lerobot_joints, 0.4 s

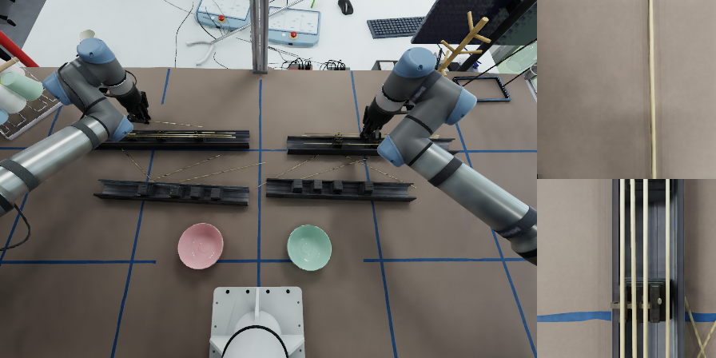R joints 55 -61 84 -84 124 135, 607 -370 95, 0 0 -100, -100 2 0, 2. L joints -59 -134 -43 -122 -128 -124, 727 436 13, 0 0 -100, 99 -12 0, 20. Camera 164 -16 808, 37 -2 -93, -1 -100 2
{"right_j1.pos": 55.3, "right_j2.pos": -60.7, "right_j3.pos": 83.8, "right_j4.pos": -83.6, "right_j5.pos": 124.1, "right_j6.pos": 135.1, "right_grip.pos": 2, "left_j1.pos": -59.3, "left_j2.pos": -134.3, "left_j3.pos": -43.2, "left_j4.pos": -121.5, "left_j5.pos": -127.9, "left_j6.pos": -124.5, "left_grip.pos": 23}

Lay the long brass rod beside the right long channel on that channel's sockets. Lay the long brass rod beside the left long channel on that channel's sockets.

{"right_j1.pos": 55.8, "right_j2.pos": -60.8, "right_j3.pos": 84.8, "right_j4.pos": -84.9, "right_j5.pos": 124.3, "right_j6.pos": 134.6, "right_grip.pos": 22, "left_j1.pos": -59.3, "left_j2.pos": -134.3, "left_j3.pos": -43.9, "left_j4.pos": -120.4, "left_j5.pos": -127.5, "left_j6.pos": -124.2, "left_grip.pos": 0}
